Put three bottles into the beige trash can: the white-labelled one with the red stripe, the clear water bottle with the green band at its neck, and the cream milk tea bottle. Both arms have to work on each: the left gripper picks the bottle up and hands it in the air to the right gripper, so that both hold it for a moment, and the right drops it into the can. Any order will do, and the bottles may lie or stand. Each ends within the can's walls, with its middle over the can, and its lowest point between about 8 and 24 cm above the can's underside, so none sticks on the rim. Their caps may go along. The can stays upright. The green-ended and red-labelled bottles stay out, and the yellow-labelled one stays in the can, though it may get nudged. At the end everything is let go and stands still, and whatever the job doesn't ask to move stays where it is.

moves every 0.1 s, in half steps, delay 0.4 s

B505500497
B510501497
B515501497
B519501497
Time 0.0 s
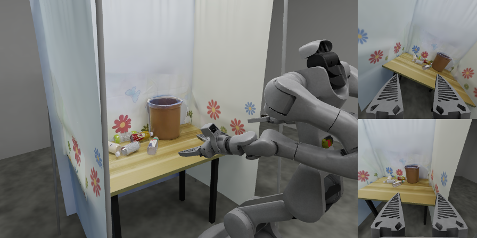C520 R607628606439534572576500565119e697590469 L510629523440535572564467569119e628589409 E500530

B521502497
B521502497
B522503497
B522503497
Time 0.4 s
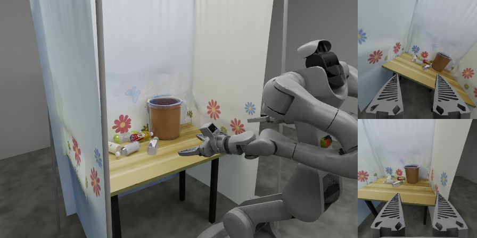C520 R606628607440534572577500564119e696590469 L509629524440535572565467569119e626589410 E500530

B522504497
B522504497
B522504497
B522504498
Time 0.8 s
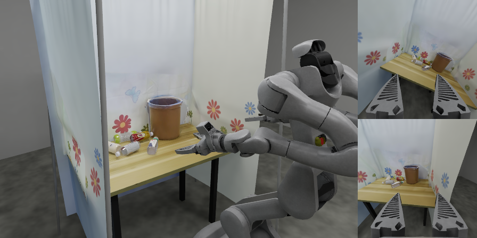C520 R604628611440534573577500564119e693590472 L506629528441535573565467568119e623589413 E500530

B521504498
B521504497
B521504497
B522504497
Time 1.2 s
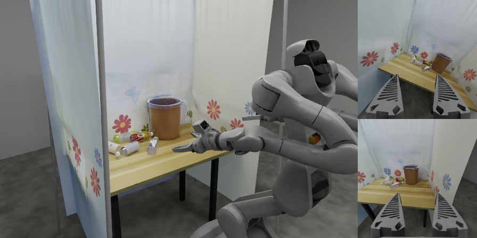C520 R601628614440534573577500563119e689590476 L502629533441535573566467568119e618589417 E500530

B522504497
B522504497
B522504497
B522504497
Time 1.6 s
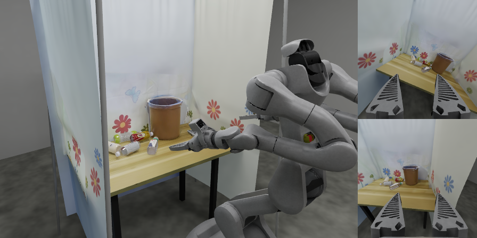C520 R598628618441534573578500563119e685590479 L499629537442535573566467568119e614589420 E500530

B522504497
B522504497
B522504497
B521504497
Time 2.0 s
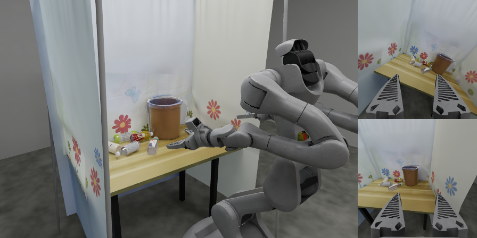C520 R595628621441534574578500563119e681590482 L496629541442535574566467567119e610589424 E500530

B521504497
B521504497
B521504497
B522504498
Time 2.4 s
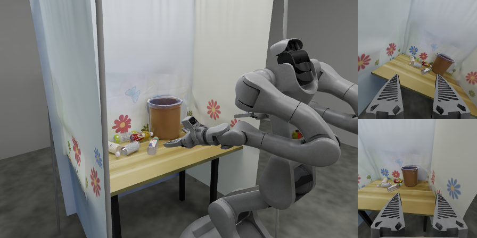C520 R592628625442534574578500562119e678590485 L492629545442535574567467567119e606589427 E500530

B522504497
B522504497
B522504497
B522504497
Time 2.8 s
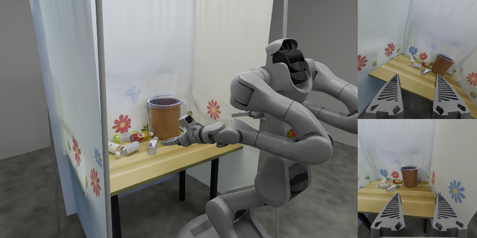C520 R589628629442534574579500562119e674590488 L489629549443535574567467567119e602589431 E500530

B522504497
B522504498
B521504498
B521504497
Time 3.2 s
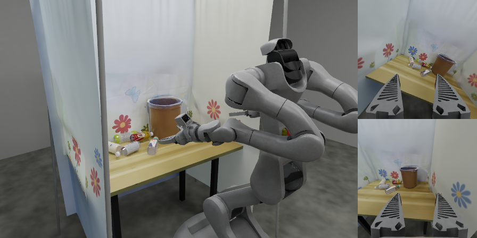C520 R586628632442534575579500561119e670590491 L485629553443535575567467566119e598589434 E500530

B521504497
B521504497
B522504497
B522504497
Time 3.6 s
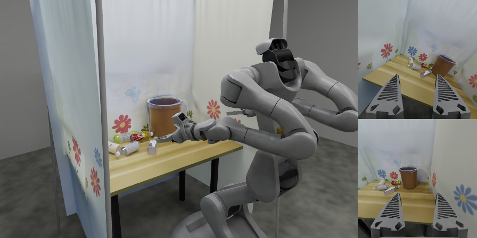C520 R583628636443534575579500561119e666590495 L482629558444535575568467566119e594589438 E500530

B522504497
B522504497
B522504497
B522504497
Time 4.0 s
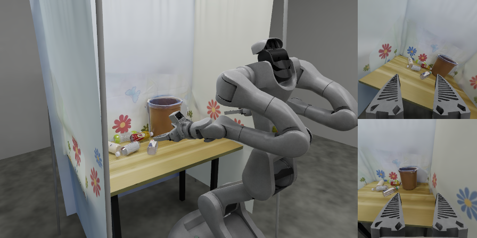C520 R580628640443534575580500560119e663590498 L479629562444535575568467566119e590589442 E500530

B521504497
B521504497
B521504497
B521505498
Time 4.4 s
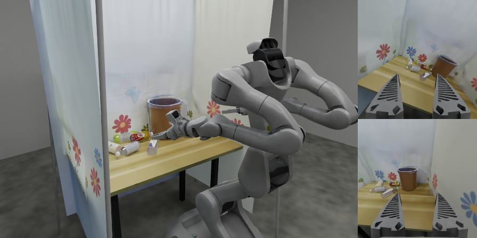C520 R577628643444534575580500560119e659590501 L475629566444535576568467565119e586589445 E500530

B522505497
B522505497
B522504497
B522504497
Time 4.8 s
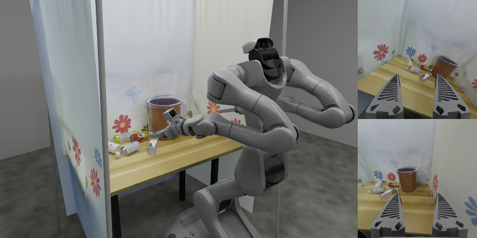C520 R574628647444534576580500560119e655590504 L472629570445535576569467565119e582589449 E500530

B522504497
B522504497
B521504498
B521504497
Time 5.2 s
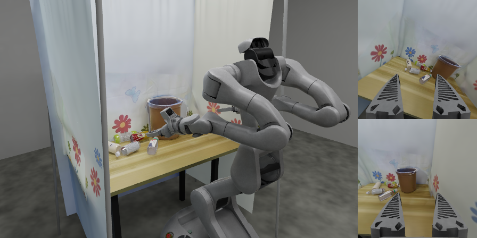C520 R571628651444534576581500559119e652590507 L469629575445535576569467564119e578589452 E500530

B521504497
B521504497
B522504497
B522504497
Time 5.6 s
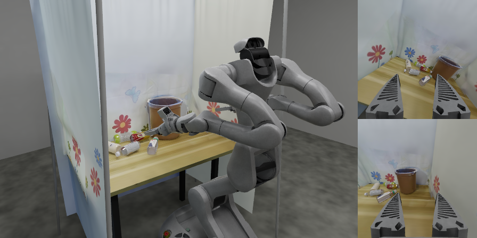C520 R568628654445534576581500559119e648590511 L465629579446535577570467564119e574589456 E500530

B522504498
B522504497
B522504497
B521504497
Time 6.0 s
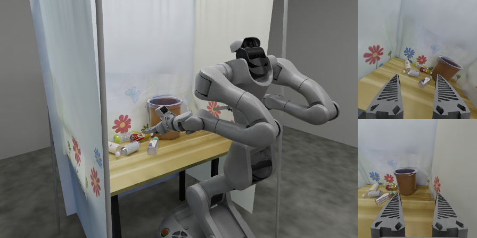C520 R566628658445534577581500558119e645590514 L462629583446535577570467564119e570589460 E500530

B521504497
B521504497
B521504497
B522504498
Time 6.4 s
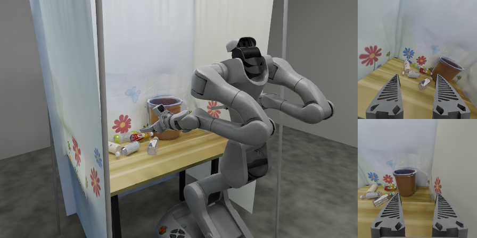C520 R563628662446534577582500558119e641590517 L459629588447535577570467563119e566589464 E500530

B522504497
B522504497
B522504497
B522504497
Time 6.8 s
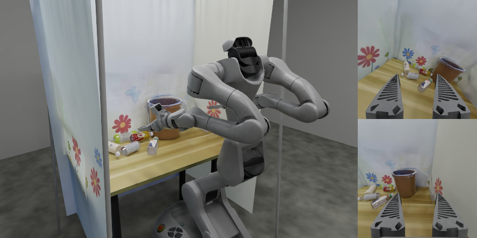C520 R560628666446534577582500557119e637590521 L456629592447535577571467563119e563589467 E500530

B521504497
B521504498
B521504498
B521504497
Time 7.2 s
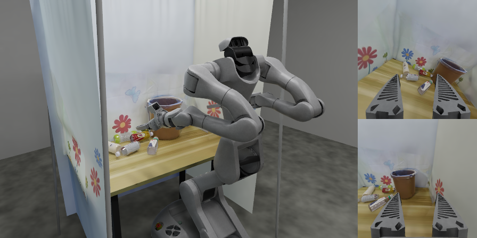C520 R557628669447534578582500557119e634590524 L453629596447535578571467562119e559589471 E500530

B522504497
B522504497
B522504497
B517503498
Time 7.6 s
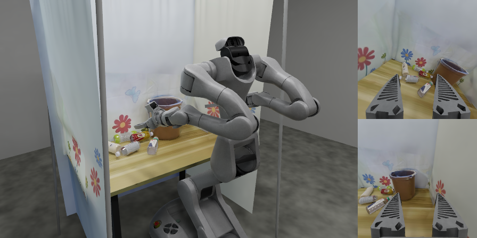C520 R555628673447534578583500556119e630590527 L450629601448535578571467562119e555589475 E500530

B512503499
B507502499
hold
hold
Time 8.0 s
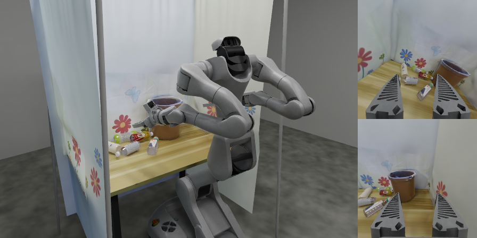C520 R552628677447534578583500556119e627590531 L446629605448535578572467562119e551589478 E500530

hold
hold
L504508519497506501473
L509514537492512502473
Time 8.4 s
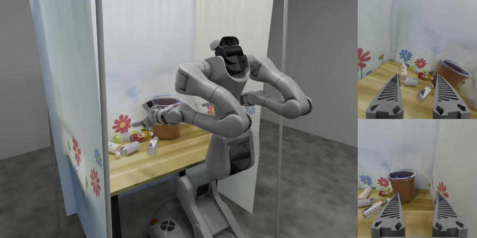C520 R551628678448534578583500556119e625590532 L445629607448535578572467562119e549590480 E500530

L510534550485520504490e405570487
L510546557481526507500e377578490
L514556555480532508500
L509556547480532508500
L508558542478534507500
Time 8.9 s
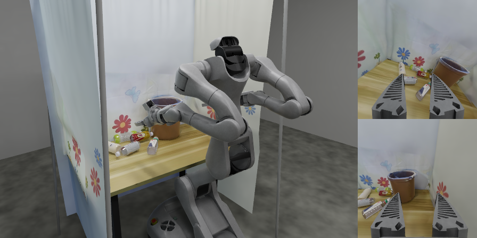C520 R551628678448534578583500556119e625590532 L447632611453538580575470559090e543596481 E500530

L506556538478534507500
L506556535478532507500
L505556532478532507500
L503558531480532508500
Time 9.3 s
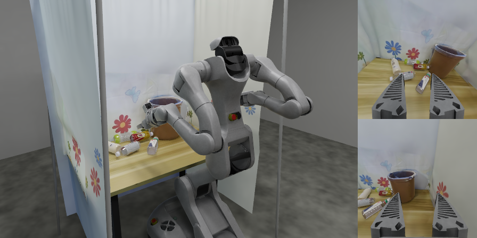C520 R551628678448534578583500556119e625590532 L449644621468548582587481545090e520609481 E500530

L503560531480532508500
L502566530477532509500
L497566529477532509500e367472551
L491568532479530510500e376466559
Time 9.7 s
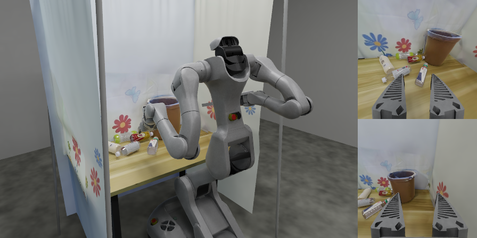C520 R551628678448534578583500556119e625590532 L451656627485559579596490525090e495614486 E500530

L487570534479528510500
L487550534487520508500
L478530533494510508500
L488514518
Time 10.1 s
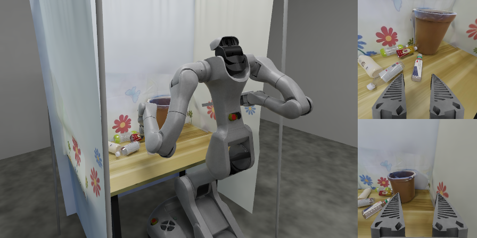C520 R551628678448534578583500556119e625590532 L455671634501571571600496503090e472611495 E500530

L487500508
L493498503
L494500501
L496500499
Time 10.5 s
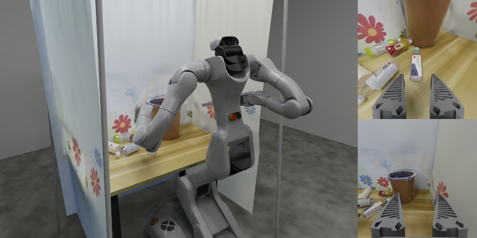C520 R551628678448534578583500556119e625590532 L455681639507576564600499491090e458608505 E500530

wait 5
L501514513
L503526524501498498500
L501538539
L499548548
L497542548
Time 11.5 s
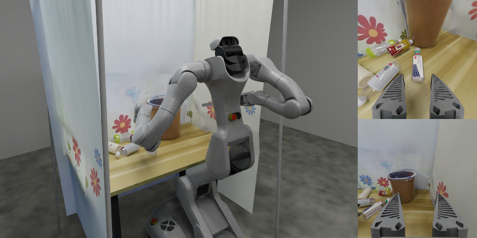C520 R551628678448534578583500556119e625590532 L454682640506577564600500490090e458609506 E500530

L495536544
L497530537
L498526532
L498518525500498500460
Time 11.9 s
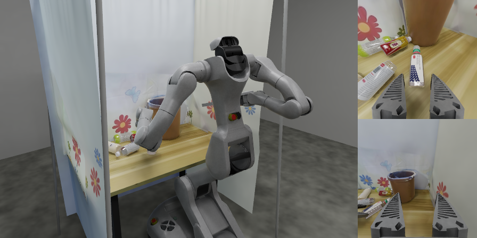C520 R551628678448534578583500556119e625590532 L455691647507577564600499491090e458612512 E500530

L496512517500498500460
L496504509502498501470
L498502503502500501477
L500504500499500502477
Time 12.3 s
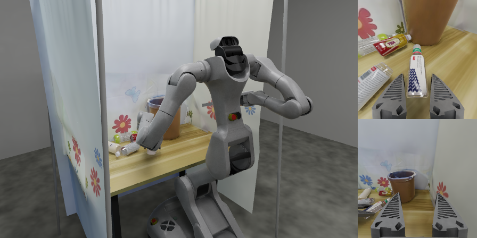C520 R551628678448534578583500556119e625590532 L455698653507577564600499491080e458614519 E500530

L501504498499500502477
L501502498
L501502498
L502504497
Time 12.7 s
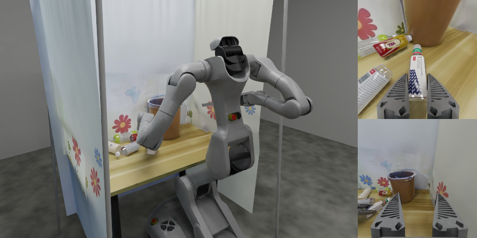C520 R551628678448534578583500556119e625590532 L455698656506576565600500491064e458615520 E500530

L501504496
L499502497
hold
hold
R482498495498498503491 L500486486
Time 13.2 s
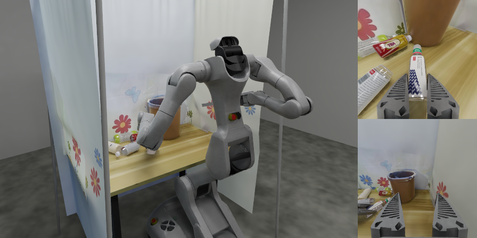C520 R551628678448534578583500556119e625590532 L455698656506576565600500491064e458615520 E500530

R463494487497496508491 L499468473
R432486479497492515500 L497434465506500499490
R414482474496488521500 L499410458513502499490
R402482473493486524500 L504402469524506499490
R395480471492484531500 L511400483533510501490
R396482472491482532500 L514406497536510500490
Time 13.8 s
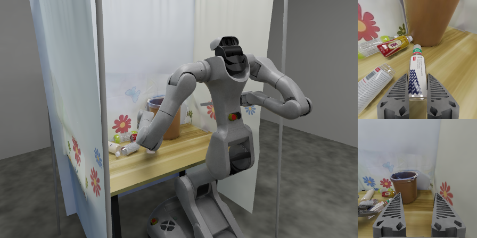C520 R545627676444533576582504558109e625591533 L453693652505576565600501492064e458614516 E500530

R401480475492482531500 L514412507537510498490
R402478478493482532500 L511414519539510499490
R403480479492482533500 L506418523539508499490
R402478481492484533500 L501418527539508499490
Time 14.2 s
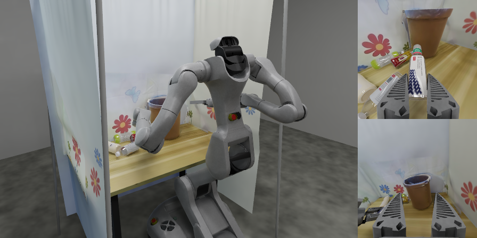C520 R525624670432525569573522565109e622597535 L451672648506562578599504489064e462608500 E500530

R401476482492484533500 L499416531539506502490
R397474485492484533500e462550547 L496410536539506502490
R393474487491484532500e460550553 L499406538540508501490
R396476491494484527500 L497398537539508502490
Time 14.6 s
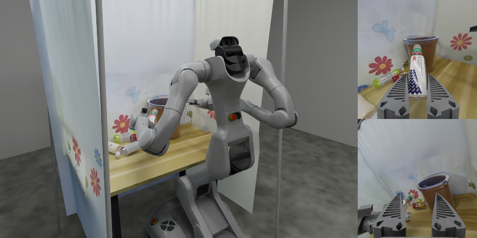C520 R505620665419512558557542571109e615606541 L453655652512539591598507484064e467608493 E500530

R399476493496486524500 L497392534538506501490
R424478502498492518500 L499410523528504502490
R447482508498494513500 L499434512519502501490
R473486504498496506500e495516526 L501464503510502499490
